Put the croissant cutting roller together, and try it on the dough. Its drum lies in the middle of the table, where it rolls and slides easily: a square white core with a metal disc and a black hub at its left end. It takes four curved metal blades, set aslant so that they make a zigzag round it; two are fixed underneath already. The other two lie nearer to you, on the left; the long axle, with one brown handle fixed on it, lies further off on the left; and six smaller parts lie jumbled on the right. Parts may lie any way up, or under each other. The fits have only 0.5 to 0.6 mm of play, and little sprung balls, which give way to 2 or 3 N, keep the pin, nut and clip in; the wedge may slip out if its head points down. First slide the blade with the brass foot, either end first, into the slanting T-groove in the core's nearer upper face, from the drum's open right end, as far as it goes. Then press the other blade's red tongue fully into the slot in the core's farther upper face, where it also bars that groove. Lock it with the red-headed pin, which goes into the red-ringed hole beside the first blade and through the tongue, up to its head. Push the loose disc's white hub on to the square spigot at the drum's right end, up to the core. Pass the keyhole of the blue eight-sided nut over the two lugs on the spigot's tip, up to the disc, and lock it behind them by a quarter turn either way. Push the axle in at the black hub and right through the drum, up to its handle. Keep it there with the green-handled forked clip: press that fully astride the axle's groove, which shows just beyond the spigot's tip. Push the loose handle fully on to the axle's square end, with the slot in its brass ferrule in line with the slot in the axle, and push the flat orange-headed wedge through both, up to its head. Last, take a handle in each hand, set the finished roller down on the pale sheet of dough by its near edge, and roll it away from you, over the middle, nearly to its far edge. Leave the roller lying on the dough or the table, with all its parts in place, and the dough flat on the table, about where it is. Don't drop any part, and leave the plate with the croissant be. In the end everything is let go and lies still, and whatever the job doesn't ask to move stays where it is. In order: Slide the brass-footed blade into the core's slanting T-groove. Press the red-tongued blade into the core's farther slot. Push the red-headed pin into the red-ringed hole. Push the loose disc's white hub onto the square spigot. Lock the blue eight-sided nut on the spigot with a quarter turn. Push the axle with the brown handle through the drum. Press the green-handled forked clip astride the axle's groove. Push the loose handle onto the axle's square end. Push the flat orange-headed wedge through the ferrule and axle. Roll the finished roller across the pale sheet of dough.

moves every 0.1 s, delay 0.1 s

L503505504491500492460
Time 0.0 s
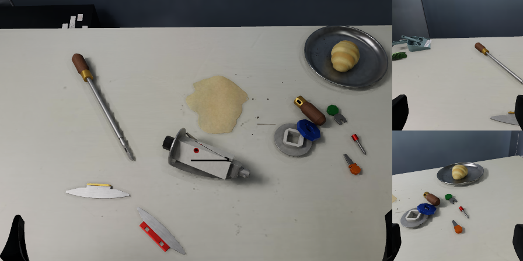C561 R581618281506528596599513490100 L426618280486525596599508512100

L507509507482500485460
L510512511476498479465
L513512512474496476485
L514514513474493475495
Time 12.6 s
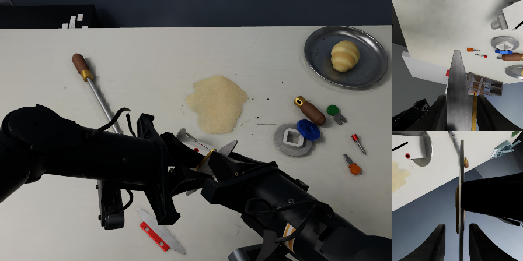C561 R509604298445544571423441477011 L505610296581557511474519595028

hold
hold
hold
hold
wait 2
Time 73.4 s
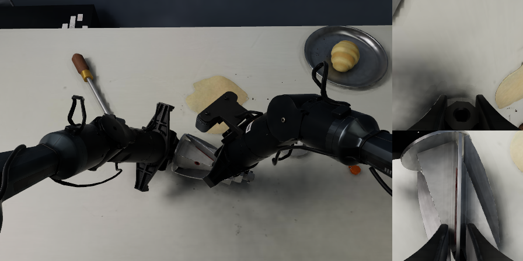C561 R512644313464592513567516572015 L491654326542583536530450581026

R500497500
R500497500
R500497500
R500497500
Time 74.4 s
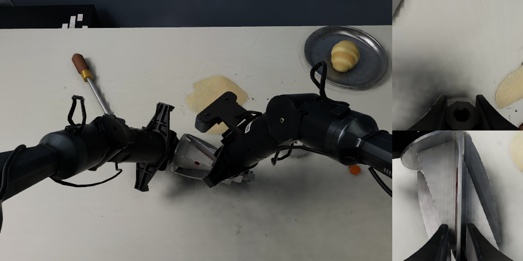C561 R512644313464593513567516572016 L491654326542583536530450581026

R500498501
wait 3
R500498500
R501497500
R516484501499502499517
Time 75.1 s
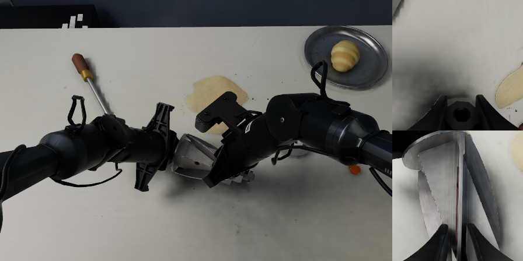C561 R512644313464592513567516572016 L491654326542583536530450581026

R531472501498503497517
R550480508497507494508
R561496514495509491500
R567509519493510490500
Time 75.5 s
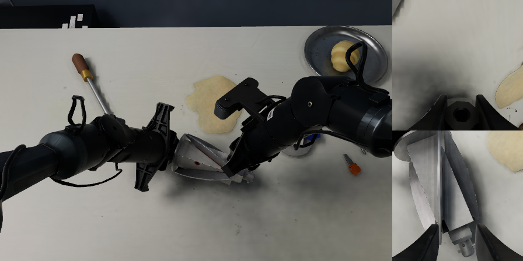C561 R522637315468594513571515569032 L491654326542583536530450581026

R568513520493511490500
R568516520492511490500
R568518519491511490500
R568518518491511490500
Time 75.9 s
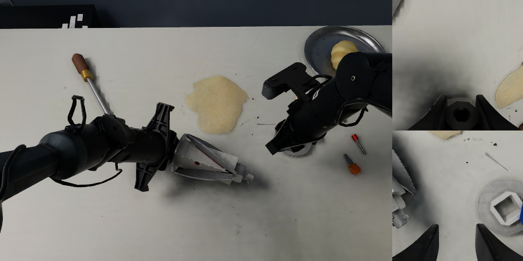C561 R544638323479597511581510558032 L491654326542583536530450581026

R568517518491511490500
R568517518492511491500
R568517518492510491500
R568518518492510491500
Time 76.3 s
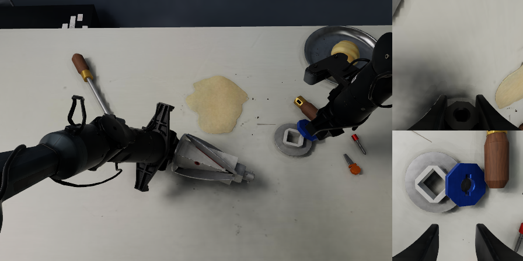C561 R566642331491599506588505547032 L491654326542583536530450581026

R567518517492510491500
R545514510494507494500
R523510502496503497500
R506507498497501500500
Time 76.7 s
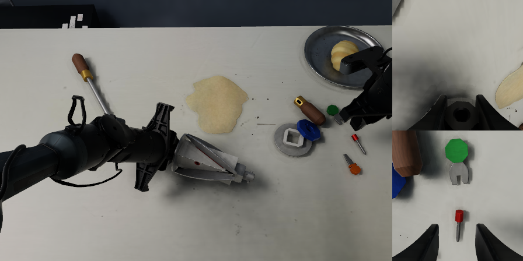C561 R585646337500600501592500538032 L491654326542583536530450581026

R500506498
R500506498
R500507498
R500505498
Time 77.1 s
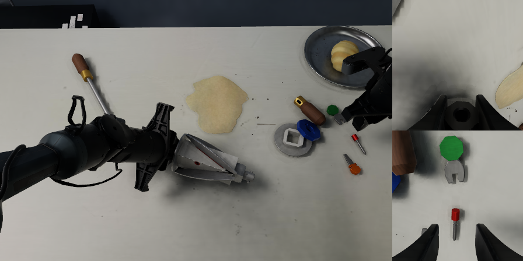C561 R585646337500600500593500538032 L491654326542583536530450581026

R500503499
hold
hold
hold
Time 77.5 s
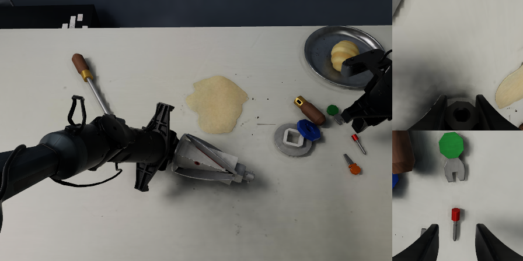C561 R586647337500600499593501538032 L491654326542583536530450581026

hold
R500512497500501499500
R500524494500503499500
R500530494
R500530498
R499523501
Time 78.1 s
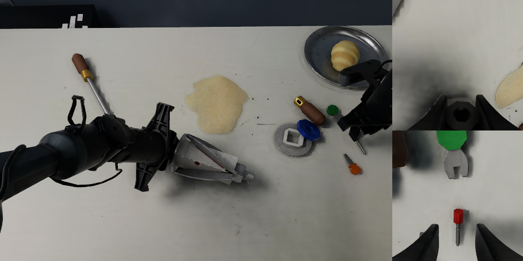C561 R586653334500600497594501535032 L491654326542583536530450581026

R499517502
R499514501
R498513500
R498510500
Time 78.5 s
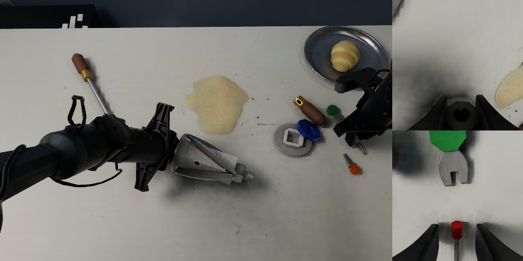C561 R586659335500600497594501535032 L491654326542583536530450581026

R498507500
R498505500
R498505500
R498505500
R498505500
R498505500
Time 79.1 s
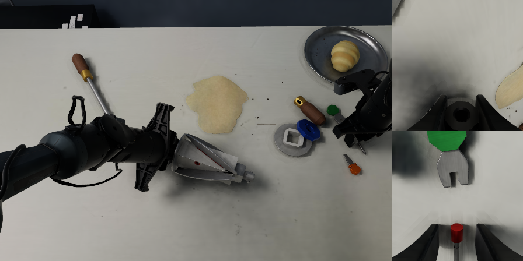C561 R586659335500600498594501535032 L491654326542583536530450581026

R498504500
R499504500
R499504500
R499504500
R499504500
R499504500
R499504500
R499504500
R499504500
R499504500500499500468
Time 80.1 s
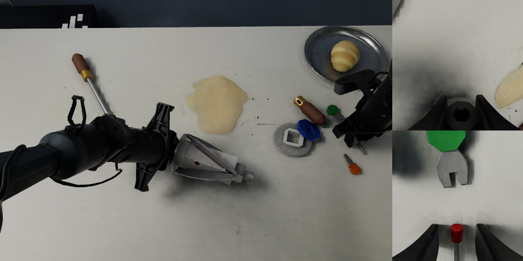C561 R586659335500600498594501534032 L491654326542583536530450581026

R499504500500499500468
R499504498499499500483
R500504497499499500493
R499504498499499500493
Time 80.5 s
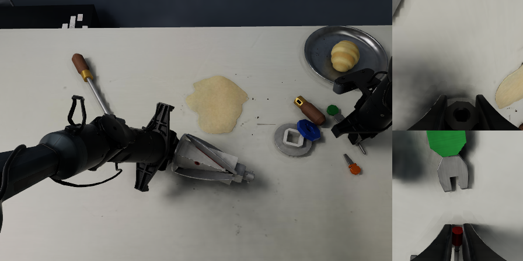C561 R586659335500600500594500535009 L491654326542583536530450581026

R500503498499499500493
R500503498
R500504498
R500504497
R500503498
R499503498
R500503498
R500504498
R500504498
R499503497
R499503497
R500504498
R500504498
R499503497
R500497497499491500492
R501491497499482500492
R502492497498472500492
R503493497498467500492
R504493498499464500492
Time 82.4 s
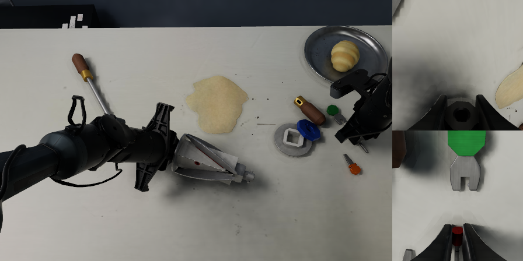C561 R586659335500600500585500553009 L491654326542583536530450581026

R505493499499464500492
R506492499499464500492
R507492499499464500492
R508492500499464500492
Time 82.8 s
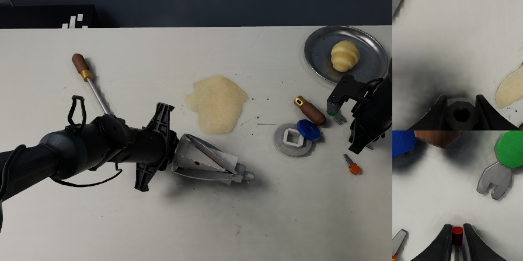C561 R586659335500600499556501583009 L491654326542583536530450581026

R508492500500464500492
R507497500500472500492
R506502501500481500492
R505502501500490499492
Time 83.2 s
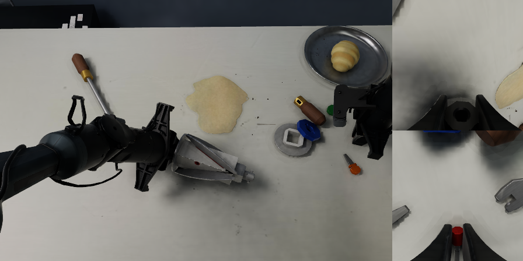C561 R587659335500600499522501597009 L491654326542583536530450581026

R505501500499496499492
R505501499
R505501499
R505501500
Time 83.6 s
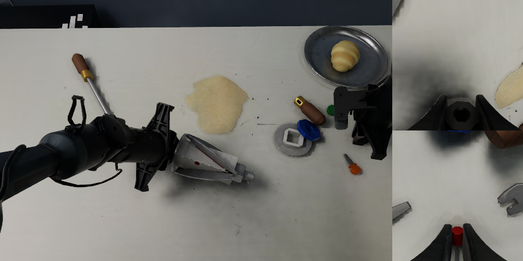C561 R587659335500600499517501598009 L491654326542583536530450581026

R505501500
R505501499
R504501499
R503501499
R502501499
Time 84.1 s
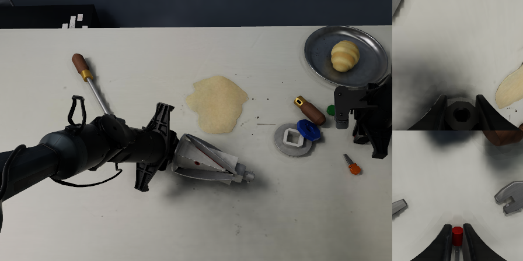C561 R588659335500600499516501599009 L491654326542583536530450581026

R501501498
R501501498
R501501498
R501501498
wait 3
R500501499500500500516
R500501499500500500516
R500501499500500500512
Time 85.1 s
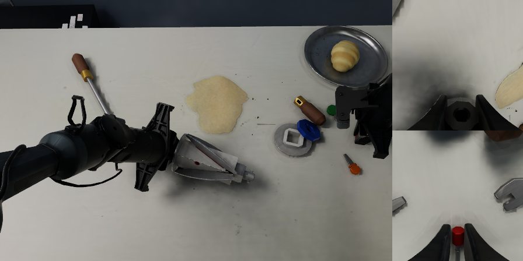C561 R589659335500600498517502599017 L491654326542583536530450581026

hold
R500501502
R500501502
R500483502501506500510
R499466502501512499510
R499467504502522498505
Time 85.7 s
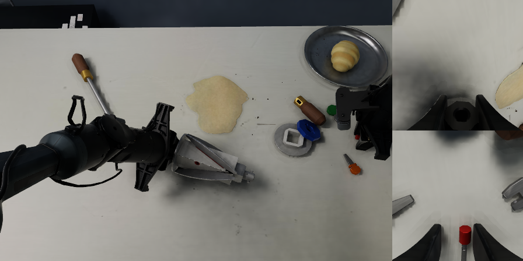C561 R589659333500600496519504598030 L491654326542583536530450581026

R496469507504530497500
R494473510506534496500
R492476511507535496500
R491477512507535496500
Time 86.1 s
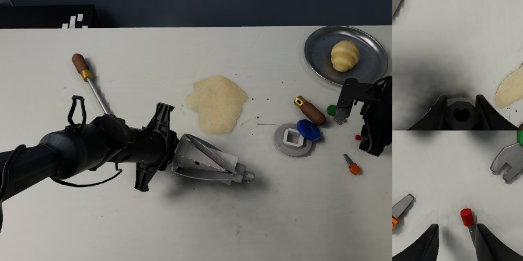C561 R590656332504600492549505587032 L491654326542583536530450581026

R490477512508535496500
R491477512508535496500
R491477511508535496500
R491476511508535496500
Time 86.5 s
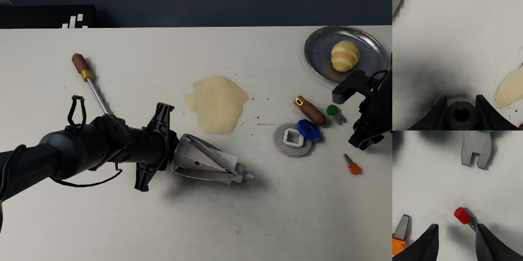C561 R589656332507599492579500561032 L491654326542583536530450581026

R490476511509535495500
R490477512509535495500
R490477512510535495500
R491477511510535496500
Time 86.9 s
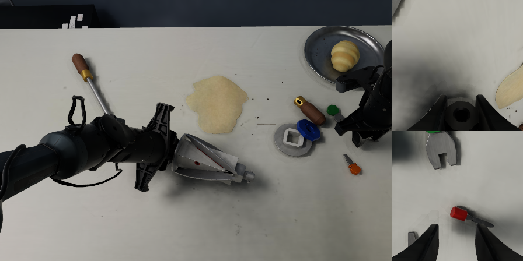C561 R588655332511599491596492526032 L491654326542583536530450581026

R491477511511535496500
R491476511511535496500
R491476511511535496500
R490477511511535496500
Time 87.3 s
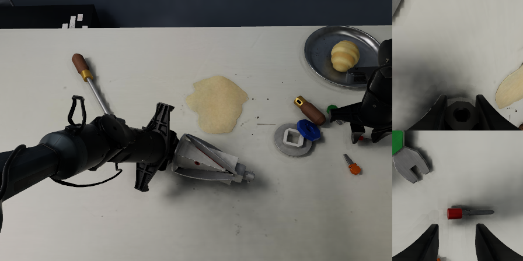C561 R587654333514599490598485486032 L491654326542583536530450581026

R490477511512535496500
R490477511512535495500
R491477511513535495500
R491476511513535496500
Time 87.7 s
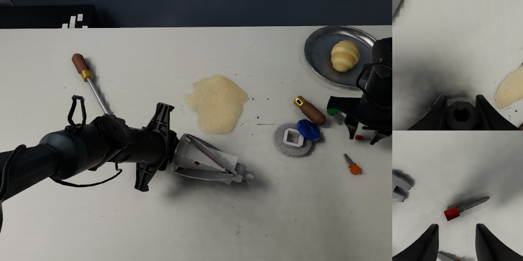C561 R587654333517598490584480449032 L491654326542583536530450581026

R491477511513535496500
R490476511513534496500
R490477510514534496500
R490477510514534496500
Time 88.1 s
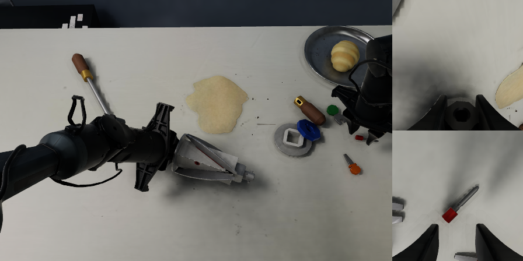C561 R586653334520598491556481419032 L491654326542583536530450581026

R490478510514534496500
R490477509514534496500
R490477509515534496500
R491478509515534496500
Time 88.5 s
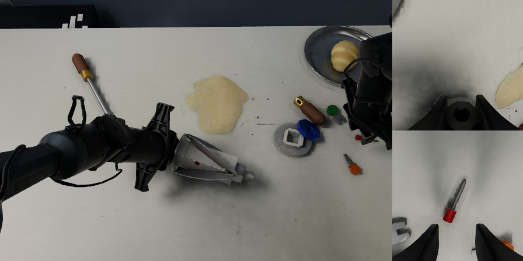C561 R585652335523597491520487403032 L491654326542583536530450581026

R491477509515534496500
R491478509512523497500
R491479509509512499500
R492480508507504500500
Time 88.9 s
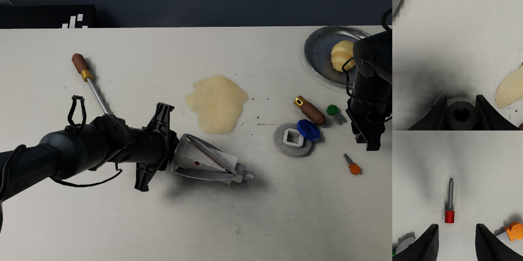C561 R585651335526596492486495401032 L491654326542583536530450581026

R492481508506501501500
R492481508506500501500
R492481508506500501500
R493483507505500501500
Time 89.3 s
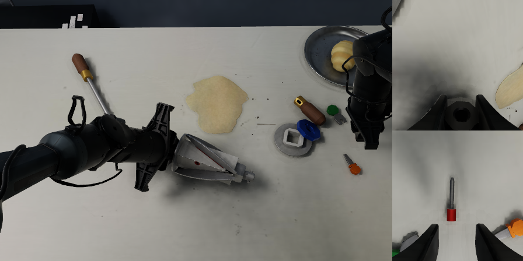C561 R585650336526596494485497401032 L491654326542583536530450581026

R495489504503500501500
R497495501
R498499500
hold
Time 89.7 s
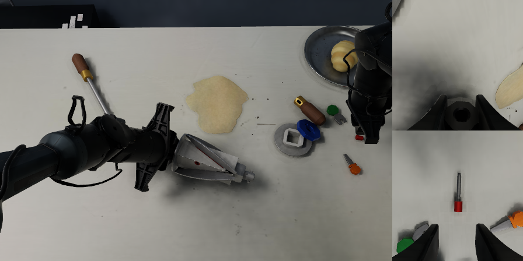C561 R584646337526597497485501401032 L491654326542583536530450581026

hold
R502513500
R504525500499501500500
R506531499498501500500
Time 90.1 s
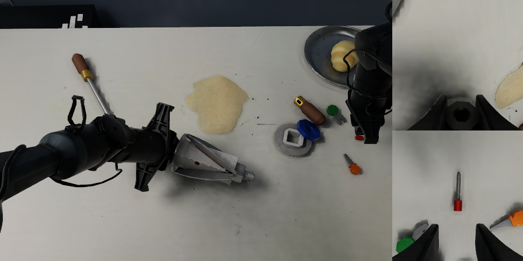C561 R583647337525597497485501401032 L491654326542583536530450581026

R508534498497501499500
R509528498
R509523498
R509520498
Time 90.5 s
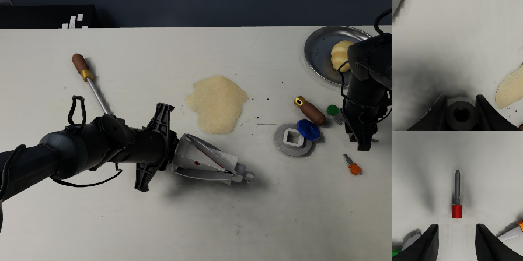C561 R584654337525597495484499401032 L491654326542583536530450581026

R509519498
R508516498
R507512499
R506509499
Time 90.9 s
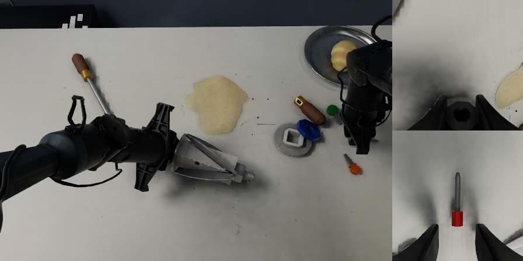C561 R585658337525597495483499401032 L491654326542583536530450581026

R506508498
R506508499
R506508499
R505507498
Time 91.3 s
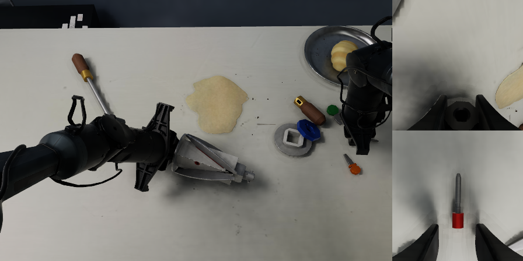C561 R585658337525597495484499401032 L491654326542583536530450581026

R503505498
R501502499
hold
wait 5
R501501499499500500468
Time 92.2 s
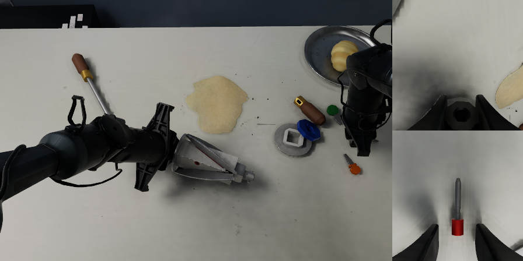C561 R586659337526596495484499401032 L491654326542583536530450581026

R501501499499500500468
R500501498499500501483
R499501498499500501493
R499501498499500501493
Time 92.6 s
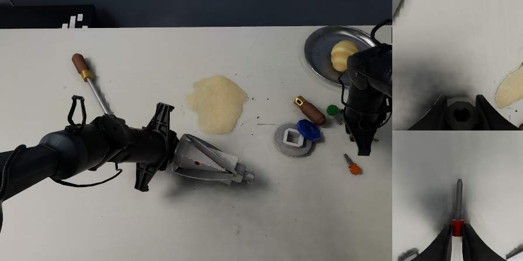C561 R586659337526596496484500401009 L491654326542583536530450581026

R499501498499501501493
R499501498
R499501498
R499501498
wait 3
R499485498499499500493 L500492500
R497469498 L500484500
R483458495501493507493 L505479502497500498490
R469447498505486513493 L511475506494500497490
